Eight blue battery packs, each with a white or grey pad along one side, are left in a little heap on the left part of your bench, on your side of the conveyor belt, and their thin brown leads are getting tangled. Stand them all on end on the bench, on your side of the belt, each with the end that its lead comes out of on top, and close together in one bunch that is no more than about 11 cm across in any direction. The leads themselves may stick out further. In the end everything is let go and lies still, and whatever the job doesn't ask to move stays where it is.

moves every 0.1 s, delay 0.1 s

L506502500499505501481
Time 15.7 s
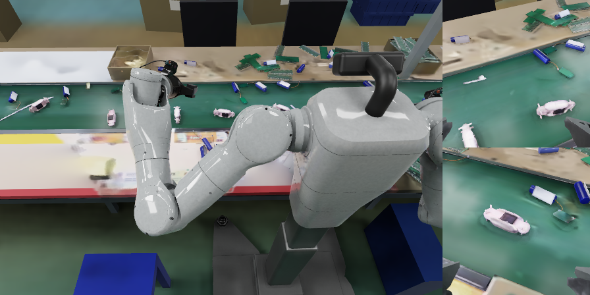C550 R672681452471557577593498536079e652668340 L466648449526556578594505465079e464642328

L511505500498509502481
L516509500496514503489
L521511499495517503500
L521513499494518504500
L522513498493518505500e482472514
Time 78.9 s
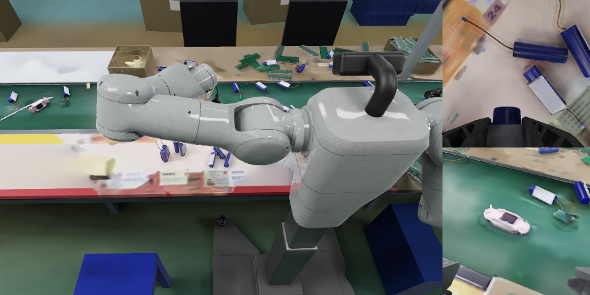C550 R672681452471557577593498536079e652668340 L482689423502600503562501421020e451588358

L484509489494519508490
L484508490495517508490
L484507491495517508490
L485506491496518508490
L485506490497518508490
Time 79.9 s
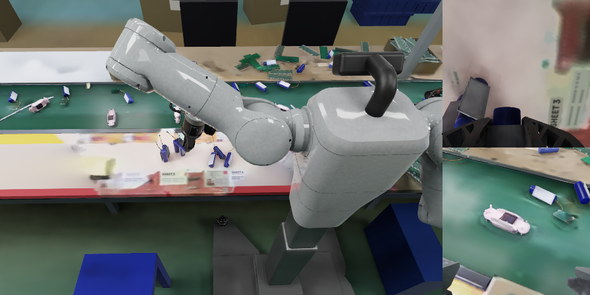C550 R672681452471557577593498536079e652668340 L464696416469595501497500400020e460571374

L488506489499517508490
L489506490500517508490
L490507491501517508490
L492507491501517508490
L493507492501517507490
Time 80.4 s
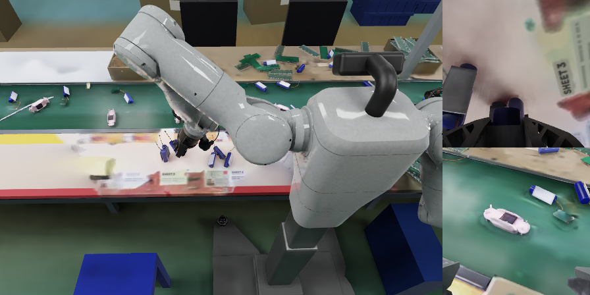C550 R672681452471557577593498536079e652668340 L457698414457589516464500407020e464568380

L495507493502517507490
L496507494502517507490
L498507494502517507490
L498506496503517507490
L499507495504517506490
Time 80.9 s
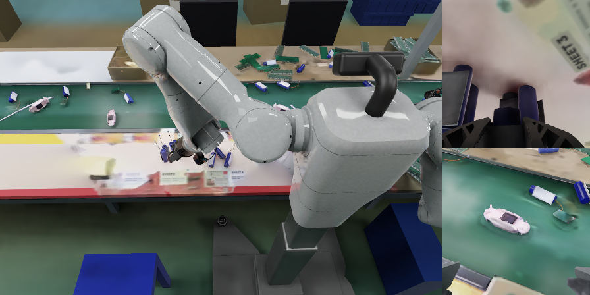C550 R672681452471557577593498536079e652668340 L455701415454580538436500423020e465572387

L498506495504517506490
L497507495504516506490
L497506497505517505490e471520465
L495505497507515505490e472519460
L494505498507514505490
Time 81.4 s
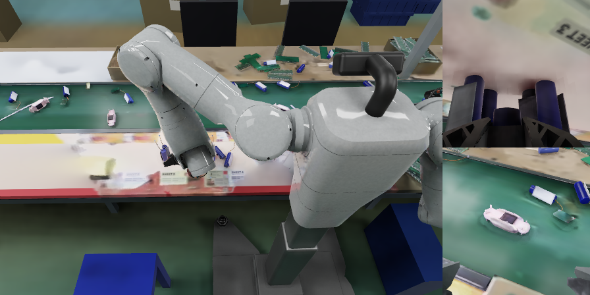C550 R672681452471557577593498536079e652668340 L456703415463571560414499448020e459581386

L493507498503508503490
L493508501501503501490
L497509503e492509481
L499508503e491509478
L497503503
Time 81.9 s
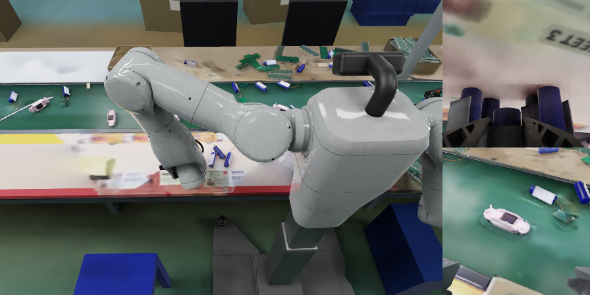C550 R672681452471557577593498536079e652668340 L454707416469567567409499459020e453587376

L497503502
L498505501
L499505502e495507485
L499504502e495506483
L497503502
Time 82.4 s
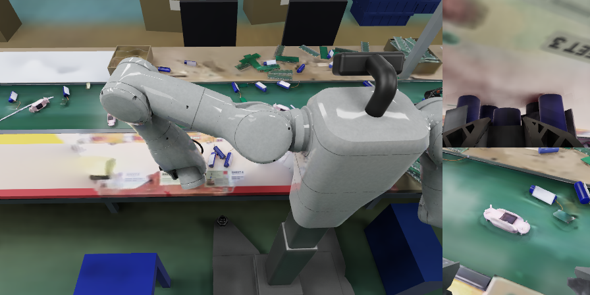C550 R672681452471557577593498536079e652668340 L454709417468567567409499458020e451590370

L497503502
L499503501
L500501501
hold
hold
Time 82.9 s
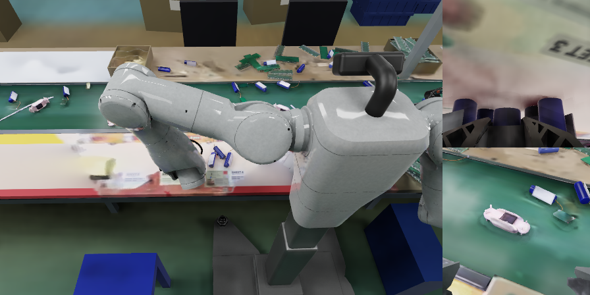C550 R672681452471557577593498536079e652668340 L453710417468567567409499458020e450592368

hold
L498504503
L496508506
L497508505
L499506503
L500505501
L499503500e498505492
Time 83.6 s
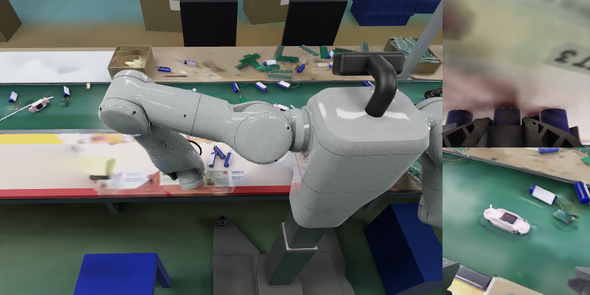C550 R672681452471557577593498536079e652668340 L452713419468567567409499458020e449595366

L500501500500500501514e499503493
L499500500500499501509
L500501500500500500506
hold
hold
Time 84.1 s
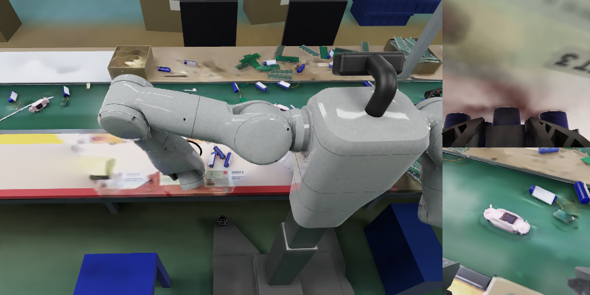C550 R672681452471557577593498536079e652668340 L452714419467566567409498458029e449596364

hold
L502495496
L503491494
L509486490
L513483488499501499500
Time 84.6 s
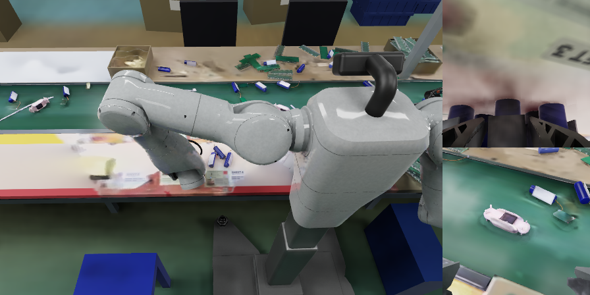C550 R672681452471557577593498536079e652668340 L453711418467566568409498458029e450593365

L525487488496507498500
L533492490493512499500e505483502
L525496493495509499500e503490497
L524495495495509498506
L532496494492514498506
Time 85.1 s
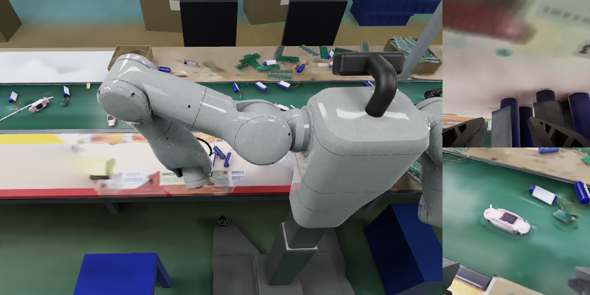C550 R672681452471557577593498536079e652668340 L465706413478572566404497471030e452585368

L524496497495510499500
L520497497495511498500
L523497495492516498500
L518497496492517498500
L514498498492517498500
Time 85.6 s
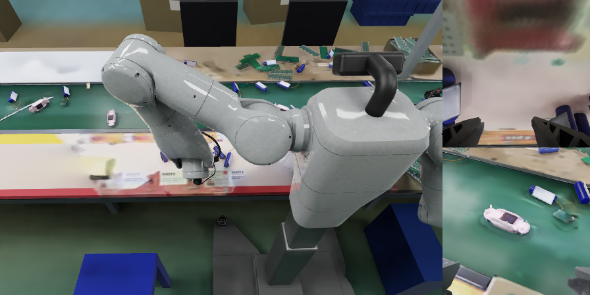C550 R672681452471557577593498536079e652668340 L477705411496581559400498496034e456577372

L506498499493513500500
L504498501496510500500
L504499501498505499500
L503499500
L505499500
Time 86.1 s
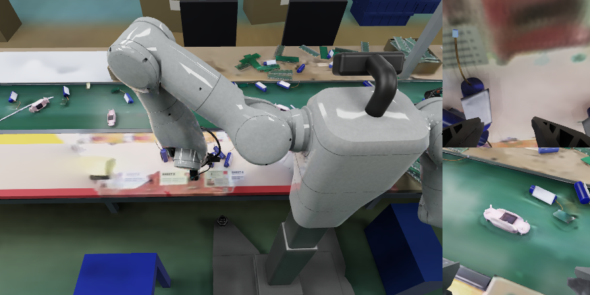C550 R672681452471557577593498536079e652668340 L481704410508586551401500514034e460571375

L506499500
L506499499
L506499499
L507500499
L507500499
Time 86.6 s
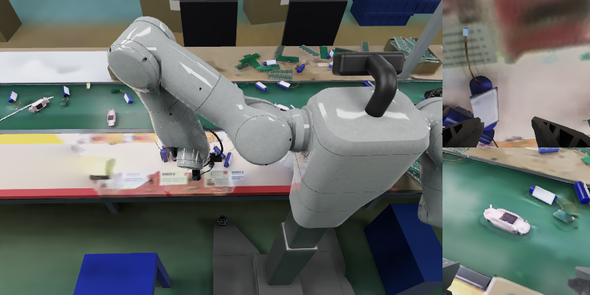C550 R672681452471557577593498536079e652668340 L483704410507586551401500514034e460570375

L507500498
L507500499
L507500499
L507501499
L506502499
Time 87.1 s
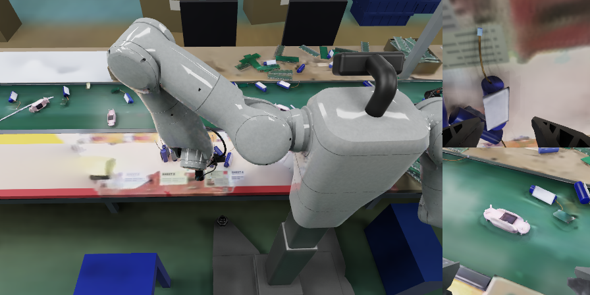C550 R672681452471557577593498536079e652668340 L485704409507586551401500514034e460571375

L506502500
L506502500
L506503500
L505504501
L504504501
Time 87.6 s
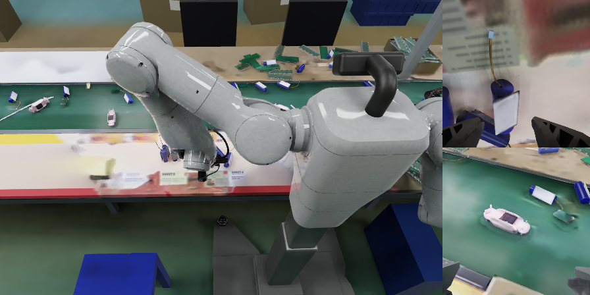C550 R672681452471557577593498536079e652668340 L487705409508586551401501514034e459573375

L502502501
hold
hold
hold
L500508505
L500515509
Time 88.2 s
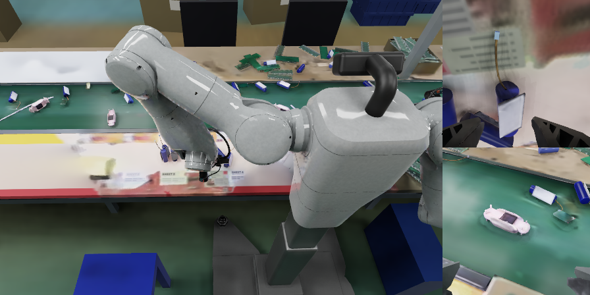C550 R672681452471557577593498536079e652668340 L488707410508586551401501514034e457576374

L500515510
L501512509
L501511507
L501510507
L500506505
